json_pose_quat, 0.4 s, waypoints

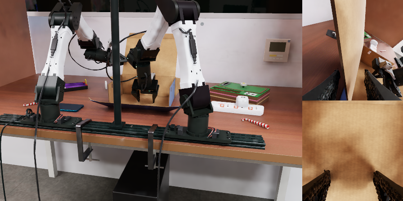R 317 -16 17, 41 2 -91, 4 -100 0, 60. L 458 119 160, 14 -97 -18, -87 -21 44, 34. Camera -749 -257 367, 93 19 -31, 20 -98 1
{"right": {"position": [0.317, -0.016, 0.017], "rotation": [0.004, -0.978, -0.020, -0.208], "gripper": 0.060}, "left": {"position": [0.458, 0.119, 0.160], "rotation": [0.519, 0.681, -0.355, 0.376], "gripper": 0.034}}

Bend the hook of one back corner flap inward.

{"right": {"position": [0.317, -0.022, 0.011], "rotation": [-0.006, -0.979, -0.017, -0.201]}, "left": {"position": [0.452, 0.149, 0.168], "rotation": [0.512, 0.681, -0.363, 0.377]}}
